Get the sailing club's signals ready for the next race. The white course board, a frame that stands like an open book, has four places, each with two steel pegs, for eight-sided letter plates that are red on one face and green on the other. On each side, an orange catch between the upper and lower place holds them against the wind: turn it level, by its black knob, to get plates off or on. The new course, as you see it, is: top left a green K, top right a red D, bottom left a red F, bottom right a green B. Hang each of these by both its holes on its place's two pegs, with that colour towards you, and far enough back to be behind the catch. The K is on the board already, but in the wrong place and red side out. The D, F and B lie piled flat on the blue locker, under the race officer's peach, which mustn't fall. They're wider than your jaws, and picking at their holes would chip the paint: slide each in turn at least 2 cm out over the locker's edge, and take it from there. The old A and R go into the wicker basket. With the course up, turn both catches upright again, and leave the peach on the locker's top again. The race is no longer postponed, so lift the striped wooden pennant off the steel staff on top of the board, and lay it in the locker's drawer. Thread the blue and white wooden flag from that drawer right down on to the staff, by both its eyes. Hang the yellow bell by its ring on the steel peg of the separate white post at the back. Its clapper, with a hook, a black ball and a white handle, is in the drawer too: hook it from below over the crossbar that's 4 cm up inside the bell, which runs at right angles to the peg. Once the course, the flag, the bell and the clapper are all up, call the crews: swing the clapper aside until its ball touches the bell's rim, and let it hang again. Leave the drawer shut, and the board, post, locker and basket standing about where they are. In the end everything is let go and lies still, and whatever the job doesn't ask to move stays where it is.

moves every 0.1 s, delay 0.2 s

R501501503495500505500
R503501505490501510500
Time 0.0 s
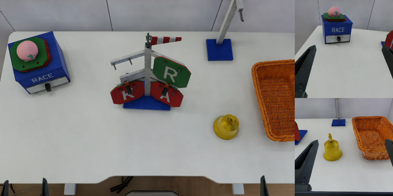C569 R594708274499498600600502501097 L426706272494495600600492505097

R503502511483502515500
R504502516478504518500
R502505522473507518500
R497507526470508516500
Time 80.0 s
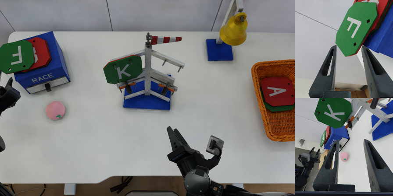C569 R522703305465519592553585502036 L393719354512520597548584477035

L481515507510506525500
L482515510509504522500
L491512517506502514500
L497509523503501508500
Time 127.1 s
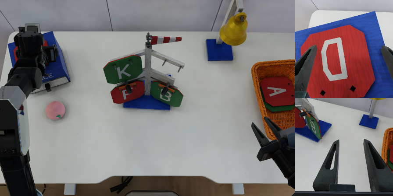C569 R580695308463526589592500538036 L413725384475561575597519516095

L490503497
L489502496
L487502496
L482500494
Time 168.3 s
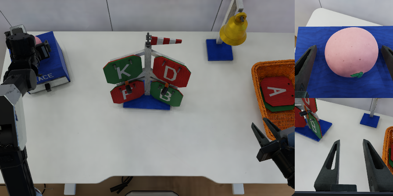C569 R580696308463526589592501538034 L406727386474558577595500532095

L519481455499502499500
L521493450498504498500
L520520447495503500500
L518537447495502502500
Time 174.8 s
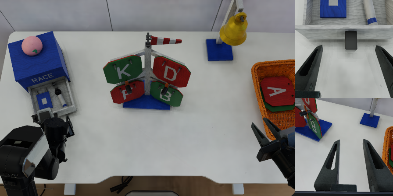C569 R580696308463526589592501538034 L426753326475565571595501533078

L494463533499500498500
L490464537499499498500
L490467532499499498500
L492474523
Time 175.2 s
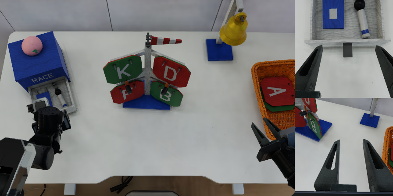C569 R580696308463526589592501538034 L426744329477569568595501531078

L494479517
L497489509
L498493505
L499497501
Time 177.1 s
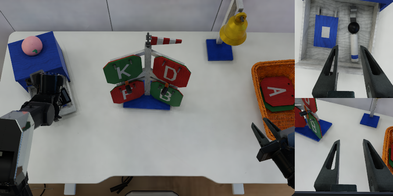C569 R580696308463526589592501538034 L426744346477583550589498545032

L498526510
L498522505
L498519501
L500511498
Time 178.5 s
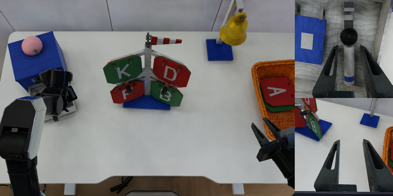C569 R580696308463526589592501538034 L427758351477586544588500547032

L501500500500500500467
L500500500500500500480
L500500500500500500487
L500500500500500500486
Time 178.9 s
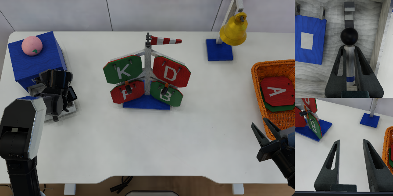C569 R580696308463526589592501538034 L427758351477586544588500547013

L501500500500500500486
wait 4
R500500500500500500506 L500488498
R500500500500500500506 L501476497
L503463496501501499490
L505454500504501499490
L518449495507508495490
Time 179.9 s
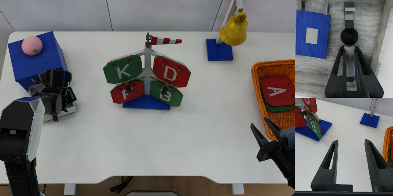C569 R580696308463526589592501538039 L427755349477588542588501547013

L530448490509514492490
L539447480512518488490
L542448474513520486490
L544453468514520482490
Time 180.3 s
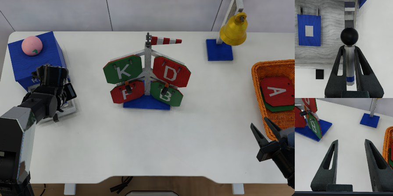C569 R580696308463526589592501538039 L435737346490585551593490535013

L545455466515519479490
L548460465513519475490
L550462467512518472490
L552462475510518470490
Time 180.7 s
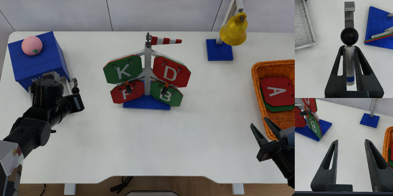C569 R580696308463526589592501538039 L453720335528572564592461504013

L553462480508519469490
L555461488506519471490
L555463492505520473490
R491496504499497506500 L558464496504522476490
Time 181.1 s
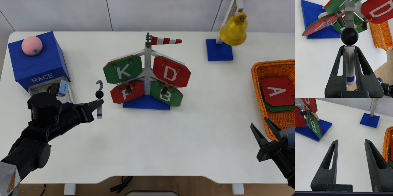C569 R580696308463526589592501538039 L475704326569542559564427476013

R482492508498494511500 L559466497504522479490
R468488513495488519500 L561467497505522481490
R458488516493483525500 L561469495506522483490
R452488516491480526500 L554477492505520486490
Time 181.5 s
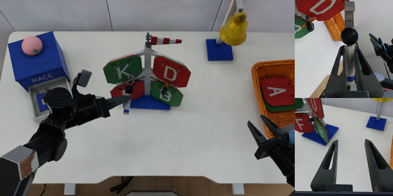C569 R577694309459524588591508540039 L494692325591516539532414461013

R449491514489479526500 L547482491505517489490
R447492509487478525500 L535487491504513492490
R447495506485477524500 L526490492503509494490
R448497502484476523500 L513494496502505496490
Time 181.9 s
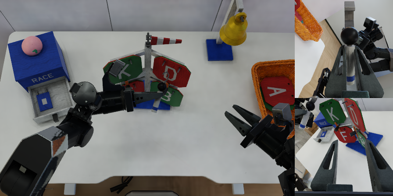C569 R557687314428511569564550558039 L516682322599494512501413451013

R449500499484476521500 L505495498502502498490
R453503497486478517500 L501496500
R457505495487481513500 L500496500
R463504499491487508500 L500496500
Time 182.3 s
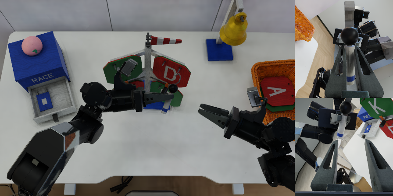C569 R539684314411499545528576559039 L522681321599490505494413450013

R466502502496492504500 L500496500
R468499506499496502500 L500497499
R469499507 L500498499
R473500507
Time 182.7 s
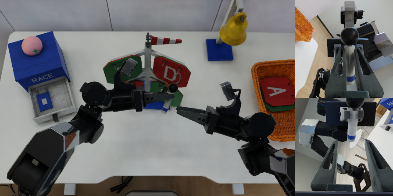C569 R524684313404491528507585552039 L522681321599490505494414450013

R477500506
R486501504
R494501501
R498502500
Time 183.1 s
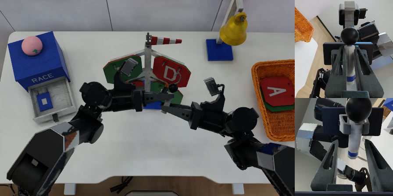C569 R515683315404490527505586552039 L522681321599490505494414449013

R499502500
R499502500
R499502501
R499502501
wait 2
R500500500500500500461
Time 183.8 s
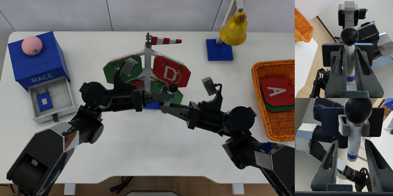C569 R514684315404490526506586551039 L522680321599490505494414449013

R500500500499500500461
R500500500500500500475
R500500500500500500488
R500500500500500500488
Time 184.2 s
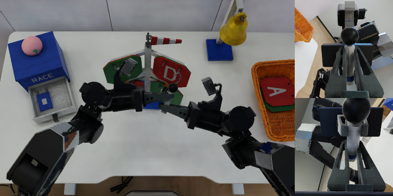C569 R514684315404491526506586551014 L522680321599490505494414449013

R500500500500500500488
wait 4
L500500500500500500522
L500500500500500500522
L500500500500500500518
hold
hold
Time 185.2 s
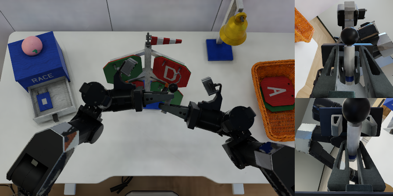C569 R514684315404491526506586551014 L521680321599490505494414449031

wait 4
L488501500
L477502500
R508507507501504496490 L465503501
R516514514503508492490 L461504501500498501500
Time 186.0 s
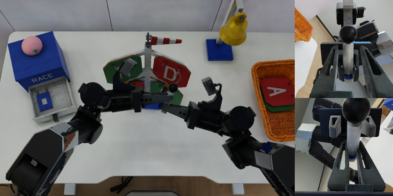C569 R514684315404491526506586551014 L520680320599489504493414449034

R530525526504515486490 L458501504506489504500
R540531532506519483490 L455496505511482507500
R546537535506521481490 L451494502515477511500
R548540536506521481490 L447496500517473514500
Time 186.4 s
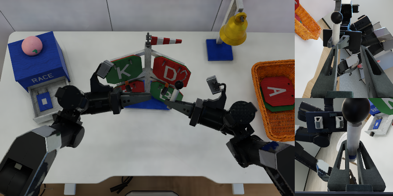C569 R520692323408503539525580554014 L505682321599493513501418444034

R548542536506521480490 L445502495516472517500
R548544536505521480490 L444505491516473518500
R547545536505521480490 L444510487515475520500
R547544536506522480490 L443514485514475522500
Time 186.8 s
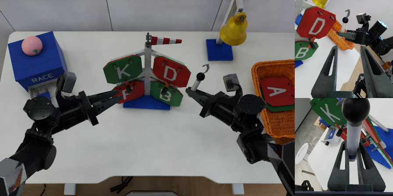C569 R537706337426519564560561551014 L485681321587506548541438433034

R547543537506522480490 L444518482512476524500
R547543536506521480490 L445520479511477525500
R547542536506521480490 L453520478508481522500
R547541536506521481490 L460520479506485519500
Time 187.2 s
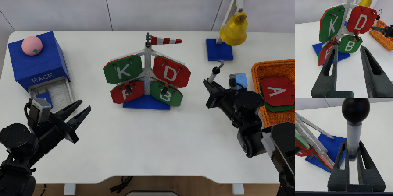C569 R555722352456528585587535534014 L463687316561518577578472445034

R540536531505517484490 L471516484503490514500
R534532526504515486490 L479513488501492510500
R525523519504511490490 L490507494501496505500
R518516514503507493490 L497504497
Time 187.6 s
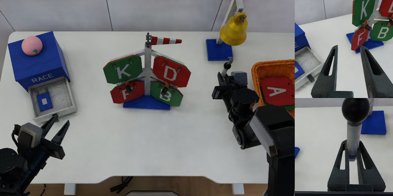C569 R571737365487528595599509511014 L449694309540525588592497460034

R511508507502504497490 L499502499
R506502503
R503499511
R503499521
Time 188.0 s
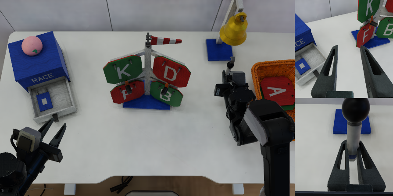C569 R576743369497526597600500503014 L447695308537525589593500462034

R504498530
R504499534
R503493531503501500490
R503486526505500500490
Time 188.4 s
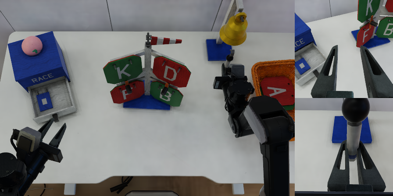C569 R576743378498525597600500502014 L447695308537526589592500462034

R503481519506500500490
R504479514507501500490
R503480510507501500490
R503481507507500500490
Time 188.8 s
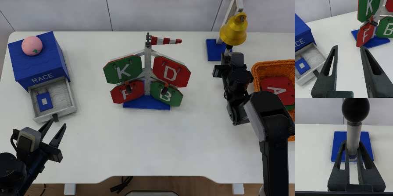C569 R575738386497519598600500503014 L447695308537526589592500462034

R503488504504500500490
R504495502
R504498501
R504498501
